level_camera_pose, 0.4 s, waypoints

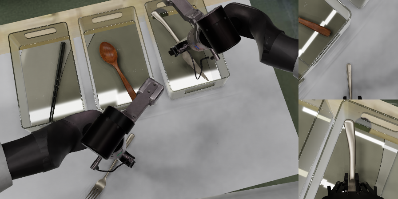R 82 907 413, -23 93 30, 80 0 60, 13. L -75 887 121, 0 100 0, 83 0 -56, 25. Camera 945, 0 96 28, 100 0 0
R521727353477593530580500560013 L481722280500600500583500444025

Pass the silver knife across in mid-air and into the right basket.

R520728353478593530580500559000 L481722280500600500583500445025
